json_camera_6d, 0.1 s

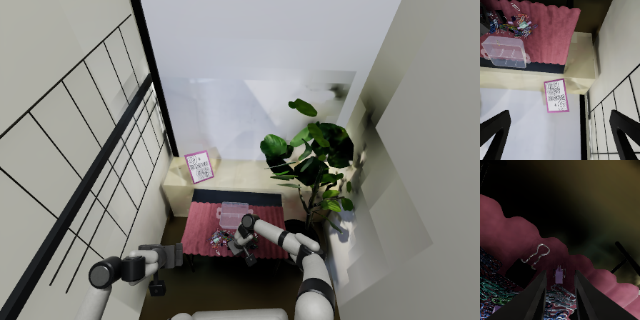R 0 441 1160, -1 67 75, -85 39 -36, 24. L -249 308 812, 1 14 99, -100 5 0, 89. Camera 1173, 1 -67 -74
{"right": {"position": [0.000, 0.441, 1.160], "rotation": [0.531, 0.634, -0.562, -0.847, 0.393, -0.358], "gripper": 0.024}, "left": {"position": [-0.249, 0.308, 0.812], "rotation": [0.049, 0.989, -0.143, -0.999, 0.049, -0.001], "gripper": 0.089}}

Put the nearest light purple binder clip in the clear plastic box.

{"right": {"position": [0.000, 0.443, 1.164], "rotation": [0.521, 0.638, -0.567, -0.853, 0.381, -0.355], "gripper": 0.025}, "left": {"position": [-0.249, 0.308, 0.812], "rotation": [0.049, 0.989, -0.143, -0.999, 0.049, -0.001], "gripper": 0.089}}
